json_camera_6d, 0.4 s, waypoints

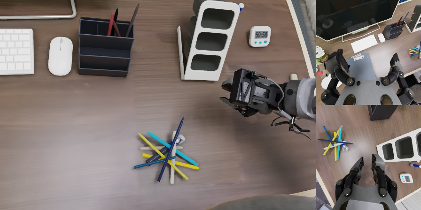R 159 -27 734, -76 -8 64, 23 -96 16, 23. L -375 -53 394, 6 -58 81, 94 32 16, 121. Camera 802, 22 -29 -93
{"right": {"position": [0.159, -0.027, 0.734], "rotation": [-0.607, -0.266, -0.749, 0.228, -0.961, 0.156], "gripper": 0.023}, "left": {"position": [-0.375, -0.053, 0.394], "rotation": [0.349, -0.750, -0.562, 0.935, 0.318, 0.157], "gripper": 0.121}}

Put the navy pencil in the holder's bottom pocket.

{"right": {"position": [0.115, 0.002, 0.734], "rotation": [-0.648, 0.113, -0.753, -0.227, -0.973, 0.050], "gripper": 0.023}, "left": {"position": [-0.375, -0.053, 0.394], "rotation": [0.349, -0.750, -0.562, 0.935, 0.318, 0.157], "gripper": 0.121}}
